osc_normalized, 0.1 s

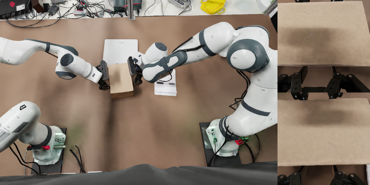R 348 13 64, -8 44 -89, 99 12 -3, 61. L 328 171 70, 5 -44 -90, -99 -13 0, 60. Camera -150 -2 1039, 38 -2 -92, -4 -100 1

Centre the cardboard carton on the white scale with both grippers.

[0.015, 0.016, 0.091, 0.005, -0.008, 0.002, -0.38, 0.017, -0.003, 0.073, 0.004, 0.008, -0.002, -0.37]
